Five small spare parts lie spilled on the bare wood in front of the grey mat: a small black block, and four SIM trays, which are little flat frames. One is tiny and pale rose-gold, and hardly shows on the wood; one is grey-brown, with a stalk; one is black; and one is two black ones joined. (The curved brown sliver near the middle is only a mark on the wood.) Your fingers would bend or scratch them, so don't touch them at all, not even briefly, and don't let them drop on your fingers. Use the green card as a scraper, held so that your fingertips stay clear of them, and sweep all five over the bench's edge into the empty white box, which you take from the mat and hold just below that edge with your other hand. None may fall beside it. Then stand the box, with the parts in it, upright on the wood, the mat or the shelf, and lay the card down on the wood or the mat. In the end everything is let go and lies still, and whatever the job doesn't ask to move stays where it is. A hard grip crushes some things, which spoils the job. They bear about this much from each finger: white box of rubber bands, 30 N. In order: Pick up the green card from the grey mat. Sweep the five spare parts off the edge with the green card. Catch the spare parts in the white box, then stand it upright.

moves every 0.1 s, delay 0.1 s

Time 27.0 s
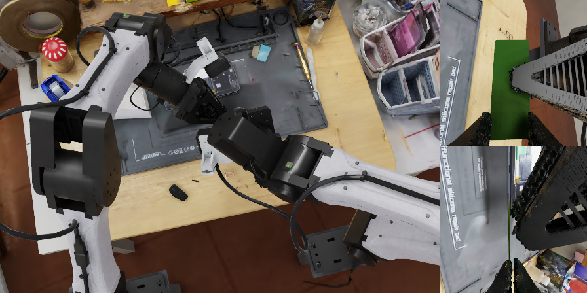C573 R507693320481572567481430569004 L498693321580550466518427434033

L500500501500500500514
R498497501
R496496502
R496496502
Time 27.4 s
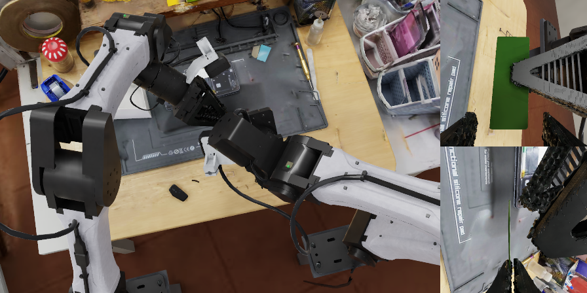C573 R508694320483573566479432570004 L498693321580550466518427434050

R496496502 L496494507505503505500
R496496501 L493488512510506510500
R496496501 L481487515513509514500
R496496501 L468491510512510517500
R498499499496501501500 L457499503509510517500
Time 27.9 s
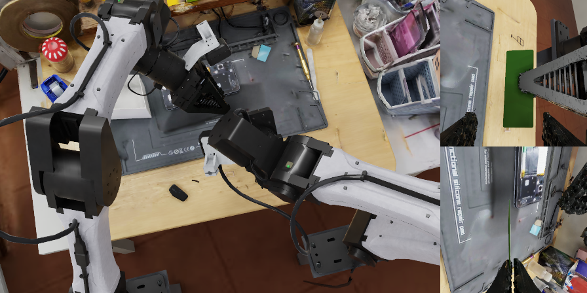C573 R508694320483573566479432570005 L496687328574561472520440422050

R499502496490501499500 L448504500507510517500
R499504493487501499500 L449505499506510515500
R498506491482502499500 L450504499507511515500
R499510487479502499500 L451503497507512516500
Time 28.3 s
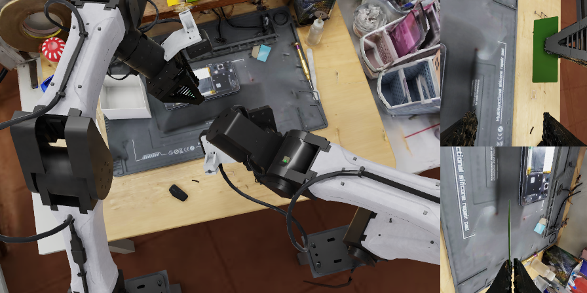C573 R509695319487578561477437575005 L482687333564574478523454414050

R499510487480502499500 L459501493504511514500
R500512485479502499500 L456500492503511514500
R500512484478502498500 L453498492504511514500
R499511485480502499500 L456496491503510513500
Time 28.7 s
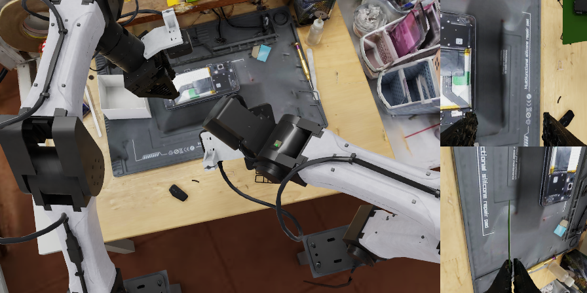C573 R510697317491587548477451584004 L471688336553583483521468408050

R499511484478502499500 L454497491504511514500
R501512482476503498500 L452498489505512515500
R500509484479503499500 L460498488504511513500
R500510482478502498500 L460504486506511514500
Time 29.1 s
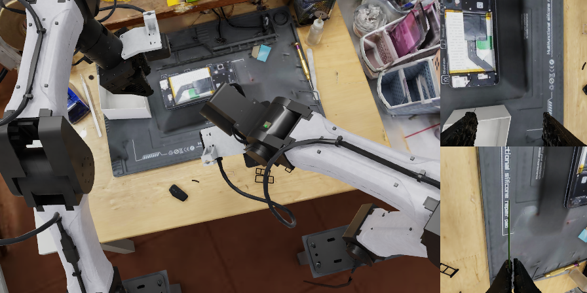C573 R510700315495594534477466591004 L458690338543590487518478404050

R501510480477502498500 L463507485508511514500
R501509482478502498500 L468506488510510514500
R501508482481502499500 L471504498513509513500
R500506483483501499500 L475503502514508511500
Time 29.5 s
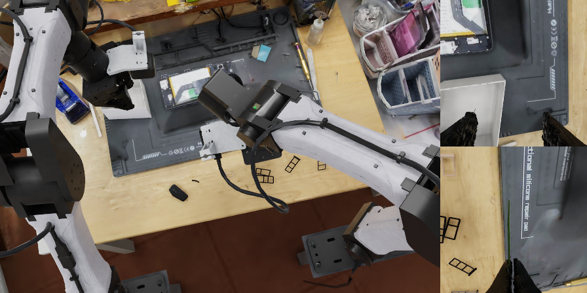C573 R511702313499598521479480596004 L451694333534593486513480403050

R499504484485501500500 L477504502512507510500
R499504487486501500500 L479503502511506509500
R499503487487501500500 L481501504510505508500
R499503488488500500500 L483499503509505508500
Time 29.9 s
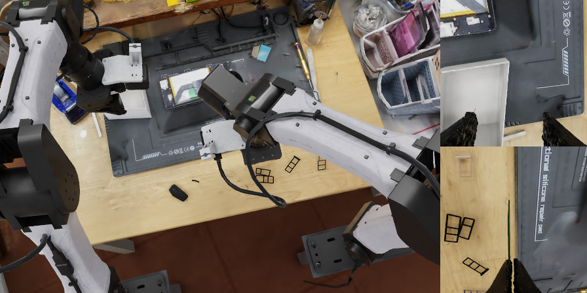C573 R512703311500599511480489597004 L446698333528595491509488401050

R499502488489500500500 L484497502509504507500
R499502489489500500500 L485497501508504507500
R499502489489500500500 L484497501508504507500
R498502490490500501500 L486495502507504506500
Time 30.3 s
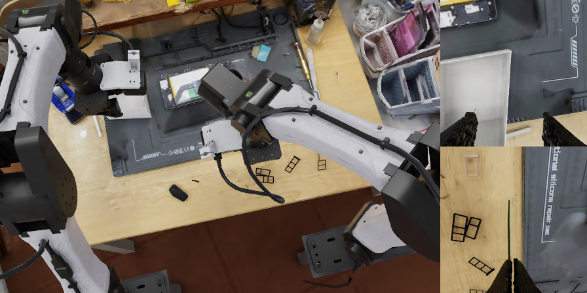C573 R512704310501600507481493598004 L444700333526596494507492401050

R499501490491500501500 L488493502506503505500
R498500490492500501500 L490491502506502505500
R498500491492499501500 L491491501505502505500
R498500491492499501500 L492491500505502504500
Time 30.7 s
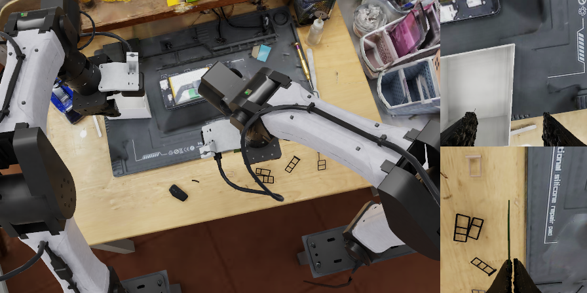C573 R512704310502600506481495598004 L443701333524597495507493400050

R498500491493499501500 L492491500504502504500
R498500491493500501500 L492491499504502504500
R498500491493500501500 L492491499504502504500
R498500491493500501500 L492491499504502504500
R498500491493500501500 L492491499504501504500
R498500491493500501500 L492491499504501504500
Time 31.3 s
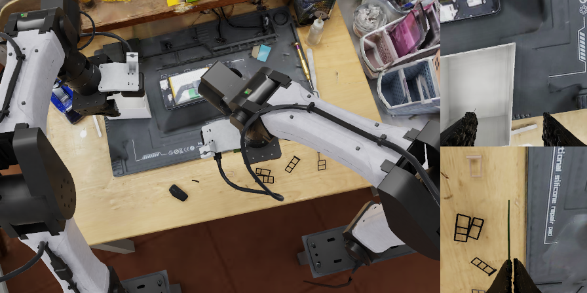C573 R512704310501600505481496598004 L443701333524597495506494400050

R499501493494500501500 L492491499504501504500
R500501495495500501500 L492490500504501504500
R500500497 L492490500504501504500
R500500498 L493491500504501503500
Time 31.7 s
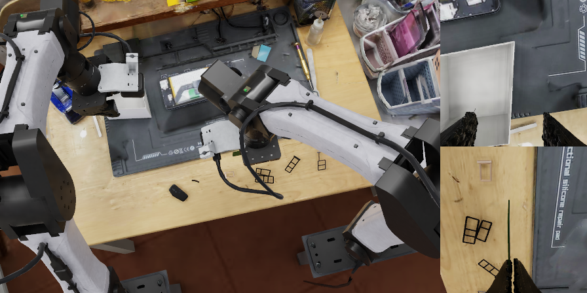C573 R512704308500600501481499598004 L443701333524597496506495400050

L494494500503502503500
L495495500502502503500
L495495500502501503500
L495495500502501503500
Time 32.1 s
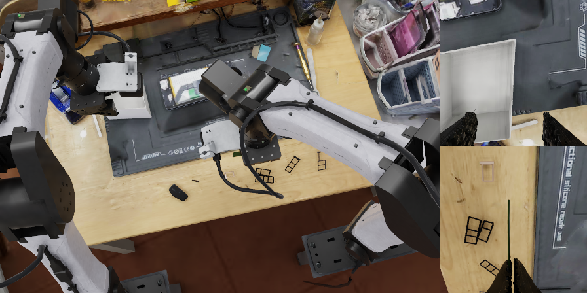C573 R511704308500600500481500598004 L442700333523597497506495400050

L495495500502501502500
L496495500502501502500
L496495500502501502500
L496495500502501502500
L496495500502501502500
L496495500502501502500
L496495500502501502500
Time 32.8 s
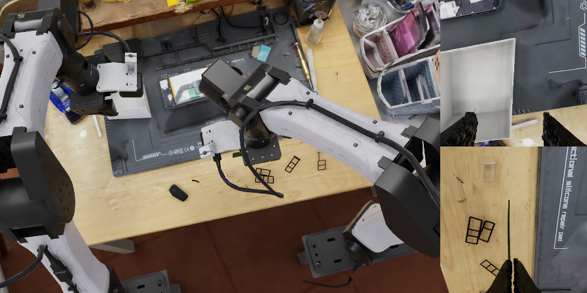C573 R511704308500600499481501598004 L442700333523597497506496400050

L496496500
L498498500
hold
hold
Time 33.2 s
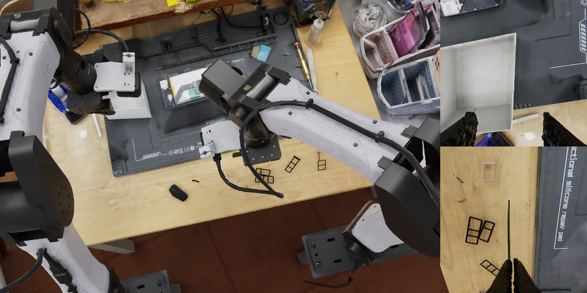C573 R511704308500600499481501598004 L441698333521598499505498400050

hold
L503510499
L505516498500502500500
L507519498
L507516502
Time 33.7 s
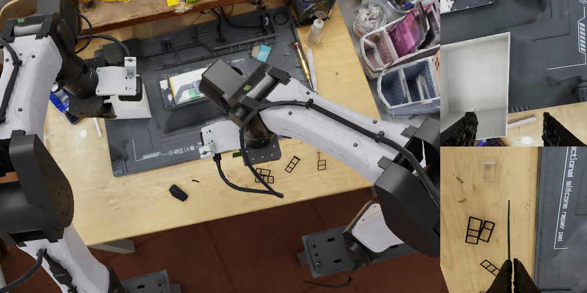C573 R511704308500600499481501598004 L442702331522598497505496400050

L505513505
L506510506
L506510505
L507511503
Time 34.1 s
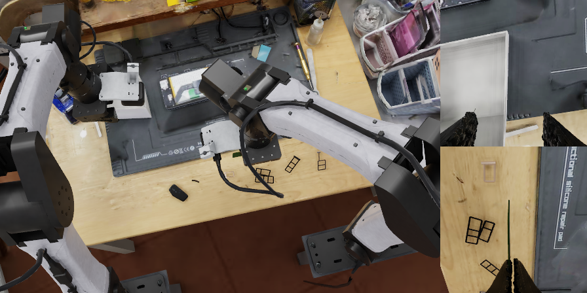C573 R511704308500600499481501598004 L442705332521598499505498400050

L507512502
L508512502
L507509503
L506507502
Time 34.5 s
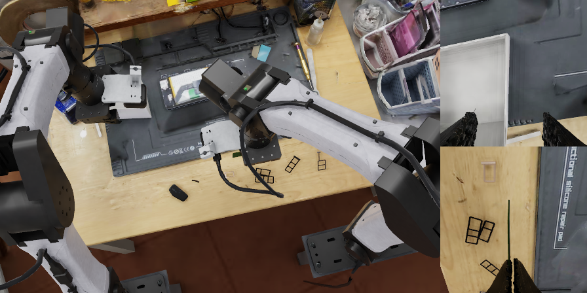C573 R511704308500600499481501598004 L442707332521598499504499400050

L506506501
L505506501
L505505500
L505505500
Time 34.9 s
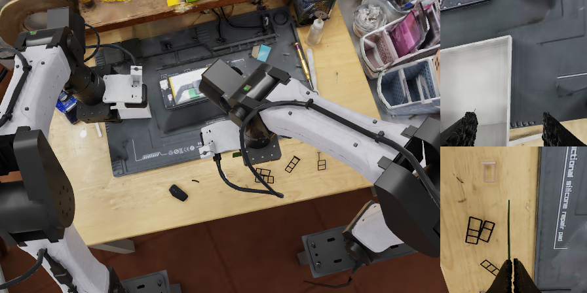C573 R511704308500600499481501598004 L442708332521598500504499400050

L505505500
L506505500
L505505500
L505505500
L504505500
L504505500
L504505500
L504505500
L503505500
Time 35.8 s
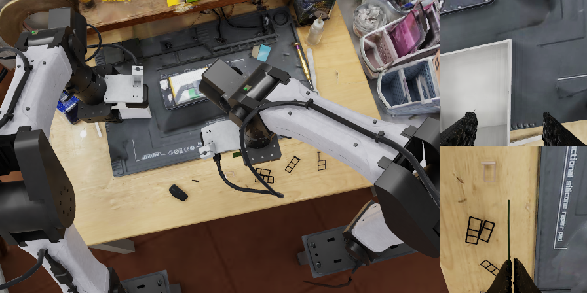C573 R511704308500600499481501598004 L443708332521598500503499400050

L502505500
L500505499
L500505499
L500505499
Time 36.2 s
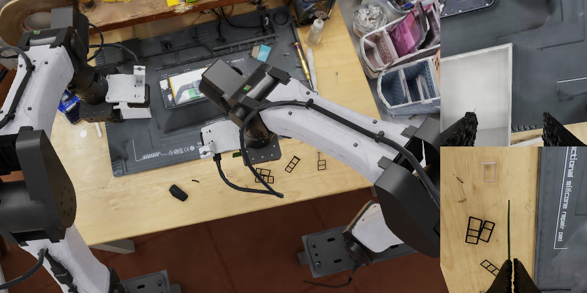C573 R511704308500600499481501598004 L444708333521598500503499400050

L500505499
L500504499
L500504499
L500502499
L500502499
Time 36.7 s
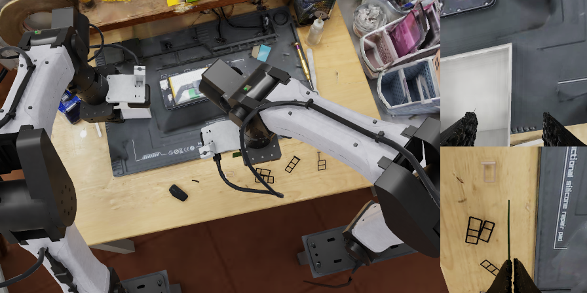C573 R511704308500600499481501598004 L444708332521598500504499400050

L500502499
L500502499499500500460
L500502499499500500460
L500502499499500500475
L500502499499500500495
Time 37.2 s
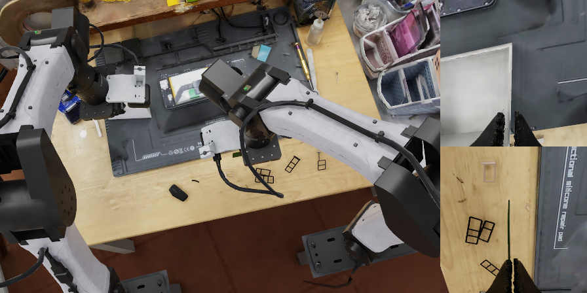C573 R511704308500600499481501598004 L444708332521598500504499400007

L500502499
L500502499
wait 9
L502487495
L504473491
L504466489
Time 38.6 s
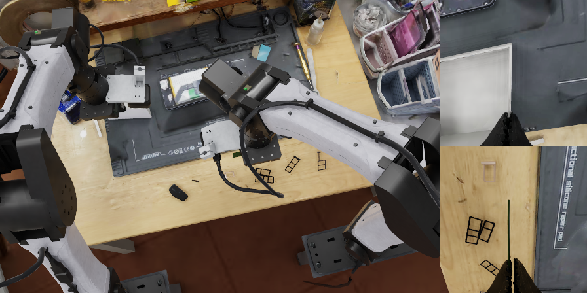C573 R511704308500600499481501598004 L444708332521598499504498400002

L511464478500498500500
L517462470503497500500
L519463467504496500500
L522469464505495500500
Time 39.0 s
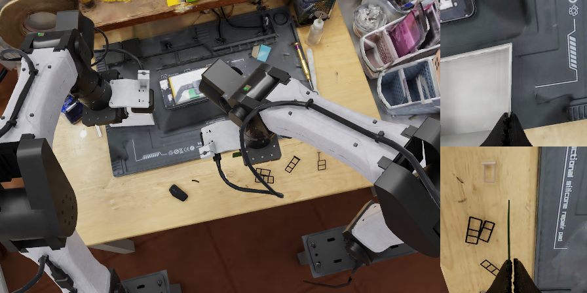C573 R511704308500600499481501598004 L448704325521598496505495400002

L522479464505494500500
L524486461505494500500
L516485479507495500500
L516484485509494500500
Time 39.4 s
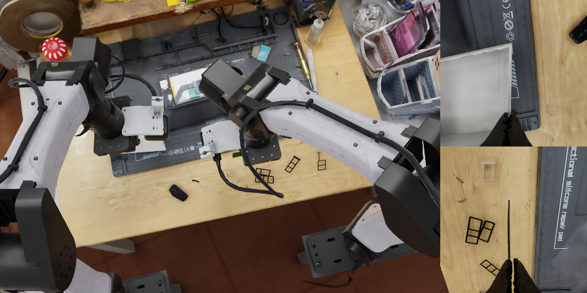C573 R511704308500600499481501598004 L455702310520598493508492401002

L517486484510494500500
L522489473509494500500
L524487471510494500500
L523487473511492500500
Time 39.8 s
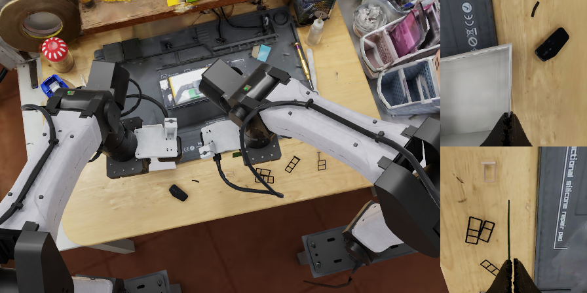C573 R511704308500600499481501598004 L461703300519598495511493401002

L523489474510492500500
L523491474509491499500
L524492474509491499500
L523492474509490498500
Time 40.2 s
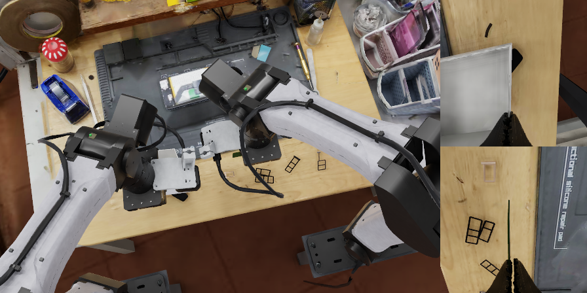C573 R511704308500600499481501598004 L467703288517598498514496401002

L523493474510490498500
L522494474510490498500
L521496473510490498500
R487502496 L520497473511490497500
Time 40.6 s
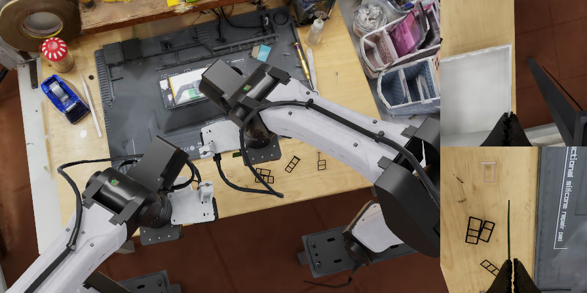C573 R511704308500600499481501598004 L475704273514599501517499401002

R473504493 L519498473512491497500
R463505490 L519499474513491496500
R456505487 L518504477514491496500
R455505488501503501500 L517508479514490495500
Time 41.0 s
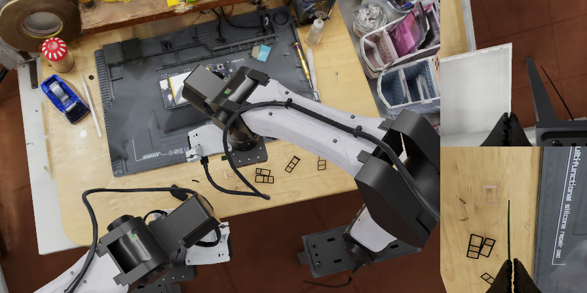C573 R503706306502600498478502598004 L479707259511599507514506401002

R457505490502504501500 L516509484513489494500
R457506489501504501500 L516515494511488492500
R456506489501504501500 L515521502509488490500
R458505489501504501500 L514525506507490490500
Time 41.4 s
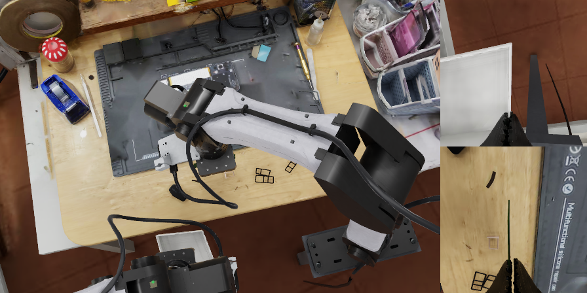C573 R489707304501600498479502598004 L479715252508599515517513402002

R465507489501504501500 L515525509506493490500
R474507490501503500500 L516522510505496490500
R480508491501503500500 L516518511505497490500
R482507493 L517513512505498490500
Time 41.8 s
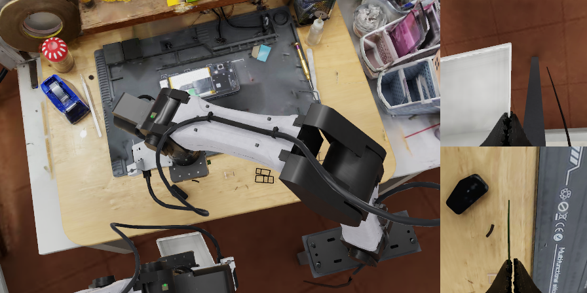C573 R479709302501600499481501598004 L479725252507598516521514403003

R488505495 L517505511505498490500
R490506496 L519502514505499490500
R491507496 L519500514505499490500
R490508496 L516502514505499491500
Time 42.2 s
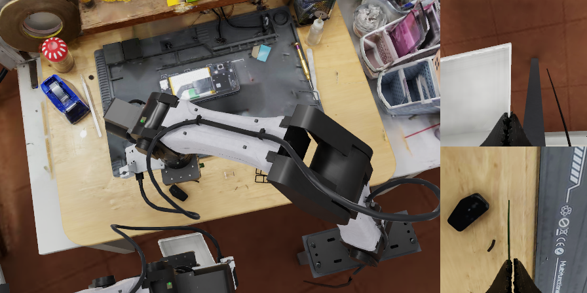C573 R477711301501600499482502598004 L479729253508598516523514404003

R489508496 L515502513505501492500
R488507497 L515501513505501492500
R487507497 L515501514505502492500
R486507498 L515500514504502492500
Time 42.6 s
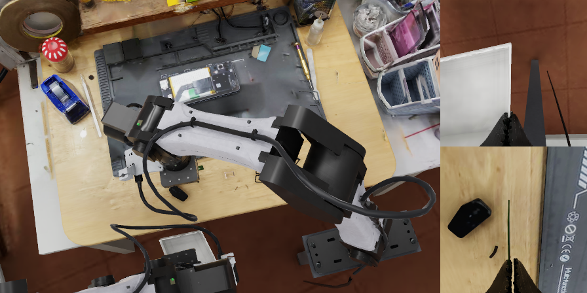C573 R476713300503600498482502598004 L479732254508598517524514404003

R488506498 L514498512504502492500
R489504498 L515495510504502492500
R491502499 L515494508504502492500
R491502499 L513494508504502493500
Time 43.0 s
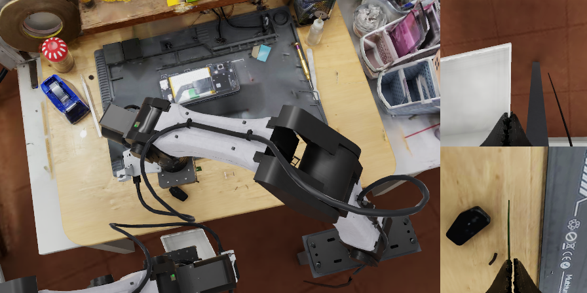C573 R475714300503600498482502598004 L480733255509598517525514404003

R491502499 L512494507504502493500
R491502499 L512494507504502494500
R491502498 L512494507503502494500
R491502498 L512493507504502494500
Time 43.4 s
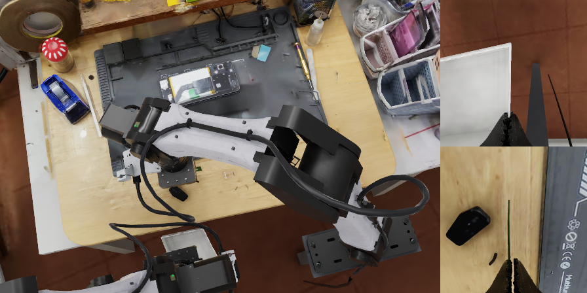C573 R475714300503600498482502598004 L480733255509598517525514404003

R492502499 L513493508504502493500
R494502500 L513493508504502493500
R494502500 L513493508504502493500
R495502500 L512493507504502493500
R495502500 L512493507504502493500
R495502500 L512493507504502493500
R495502500 L513492508504502493500
R495502500 L513492508504502493500
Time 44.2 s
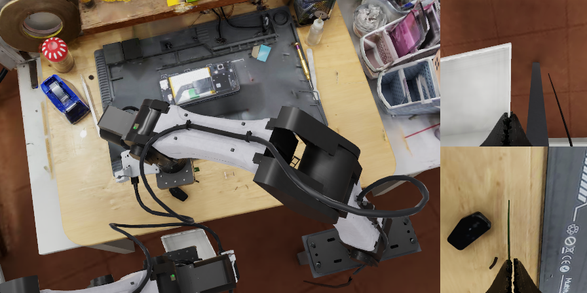C573 R474714300502600499482501598004 L480733255510598517524515404002

R496502500 L512493507503501494500
R497501500 L510493507503501495500
L510493507503501495500
L510493507503501495500
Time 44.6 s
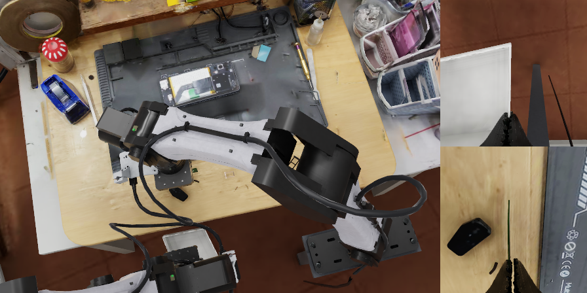C573 R473714300501600499482501598004 L481733255510598517523515404002

L510493507503500495500
L510493507503500495500
L510494506503500495500
L510494506503500495500
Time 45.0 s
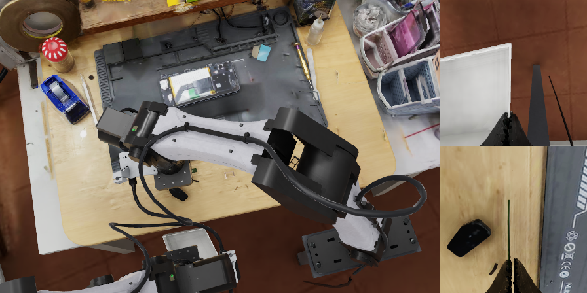C573 R473714299500600499482501598004 L481733255511598518523515404002

L510494506503500495500
L509494506503500495500
L509494505503500496500
L508494508502500496500
L508494511502500496500
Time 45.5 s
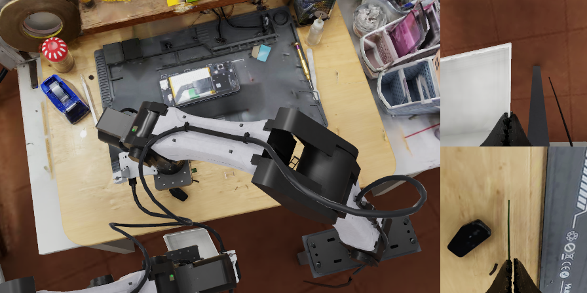C573 R473714299500600499482501598004 L481733255511598518524515404002

L508494513502500496500
L510494513502501496500
L511493513502502495500
L512493513502502495500
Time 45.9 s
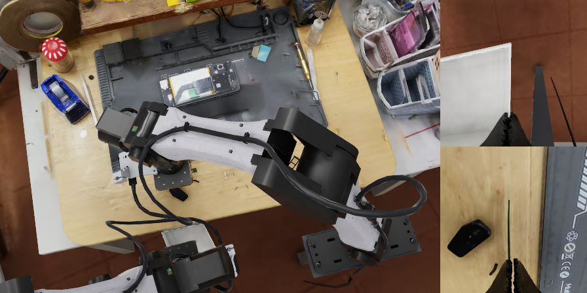C573 R473714299500600499482501598004 L480733258511598519525516405002

L513493513501502495500
L514493514502502495500
L500500500500500500500
L500500500500500500500
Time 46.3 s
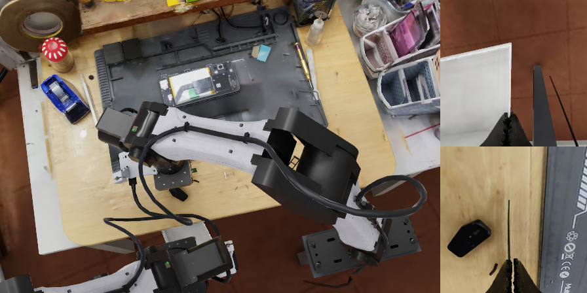C573 R473714299500600499482501598004 L480733259511598516524513404002

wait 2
L502499503
L504498505502500499500
L505497506
L507495509503500497500
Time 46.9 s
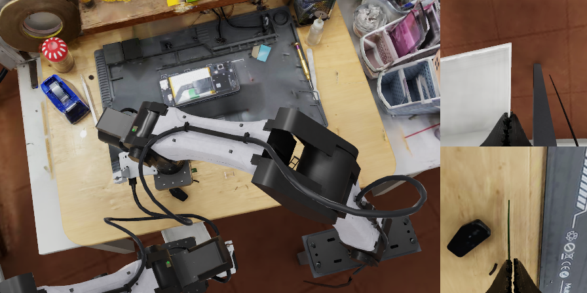C573 R473714299500600499482501598004 L479733259510598516524513404002

L509495511503500496500
L510494511503500496500
L500500500500500500500
hold
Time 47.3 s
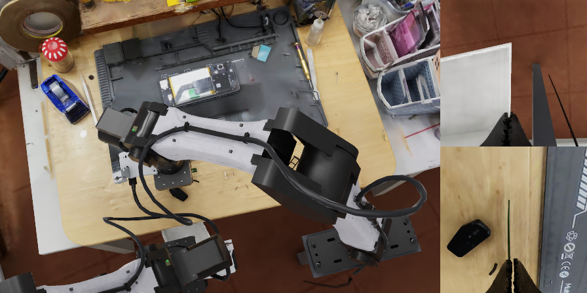C573 R473714300500600499482501598004 L479733259510598515524512404002

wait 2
R501501499500502500500
R503502498499503500500
R504503497499505500500
R505505496499505500500
R506507496499504499500
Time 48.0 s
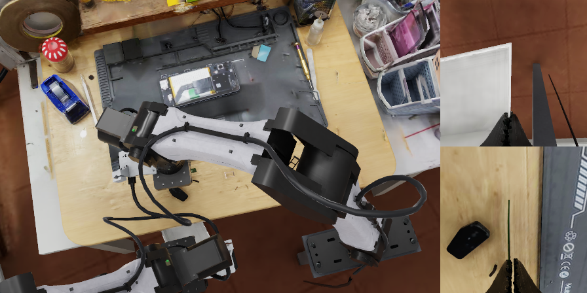C573 R472714300500600500485500599004 L479734259510598515524512404002

R507509495499503499500
R507511495
R507512496
R507512496
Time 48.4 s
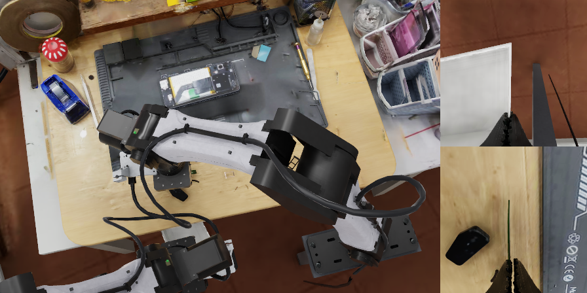C573 R473716299499600500488500599004 L479734259510598515524512404002

R506513497
R506514497
R500500500500500500500
hold
